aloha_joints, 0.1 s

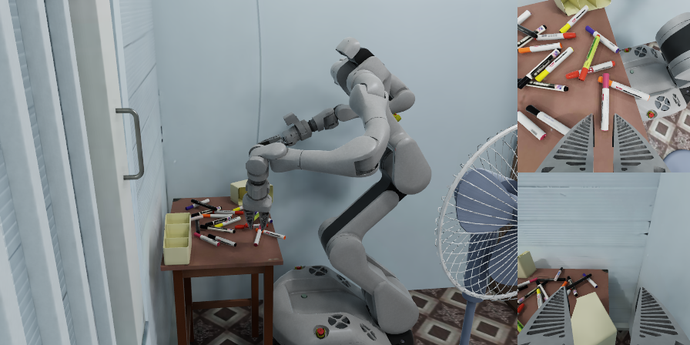R joints -129 3 8 -162 4 -17 6, 329 -254 236, 92 1 -40, 1 -100 0, 119. L joints 35 66 30 -113 2 15 -76, 396 203 77, -3 -39 -92, -97 24 -7, 32. Camera 559 1782 870, -10 -93 -34, -99 11 0
[0.609, 1.159, 0.529, -1.967, 0.041, 0.257, -1.322, 0.27, -2.250, 0.056, 0.132, -2.830, 0.076, -0.294, 0.112, 0.99]

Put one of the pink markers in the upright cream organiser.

[0.570, 1.168, 0.590, -1.961, 0.032, 0.249, -1.309, 0.28, -2.250, 0.056, 0.132, -2.830, 0.076, -0.294, 0.112, 0.99]
